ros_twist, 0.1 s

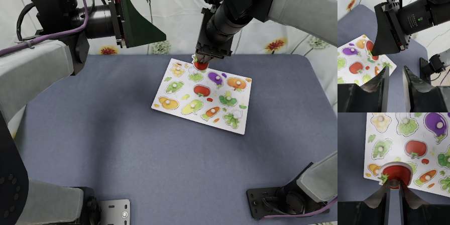R 345 -54 177, 50 4 -86, -22 -96 -17, 13. L 328 60 269, 17 -99 -1, -83 -15 54, 19. Camera -25 77 565, 48 -7 -88, -8 -100 4

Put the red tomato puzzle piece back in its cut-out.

right_twist: {linear: {x: 0.004, y: -0.011, z: -0.055}, angular: {x: -0.31, y: 0.26, z: 0.59}}
right_gripper: {position: 0.000}
left_twist: {linear: {x: 0.000, y: 0.000, z: 0.000}, angular: {x: 0.00, y: 0.00, z: 0.00}}
left_gripper: {position: 0.019}
